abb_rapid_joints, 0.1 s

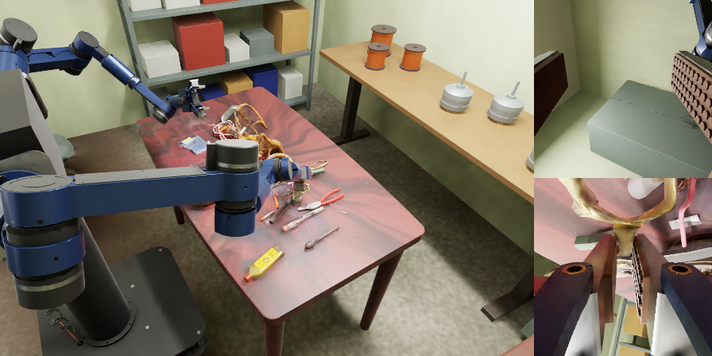R joints -16 74 -51 -102 -19 1, 724 -93 76, 55 46 -70, -77 60 -22, 9. L joints 37 49 -72 -45 -82 53, 479 141 353, 7 -89 45, -8 -46 -88, 59. Camera 120 -840 918, 39 64 -66, 85 -52 0
T_ROB_R: MoveAbsJ [-15.9,74.3,-51.0,-101.9,-18.7,0.8], vmax, fine, tool0;
T_ROB_R: g_MoveTo 9.0;
T_ROB_L: MoveAbsJ [37.5,48.8,-71.6,-45.3,-81.7,52.8], vmax, fine, tool0;
T_ROB_L: g_MoveTo 59.5;

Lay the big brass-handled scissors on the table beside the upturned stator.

T_ROB_R: MoveAbsJ [-13.5,66.3,-59.0,-96.8,-20.2,-4.4], vmax, fine, tool0;
T_ROB_R: g_MoveTo 0.0;
T_ROB_L: MoveAbsJ [37.4,49.3,-70.5,-45.0,-82.1,52.4], vmax, fine, tool0;
T_ROB_L: g_MoveTo 60.3;
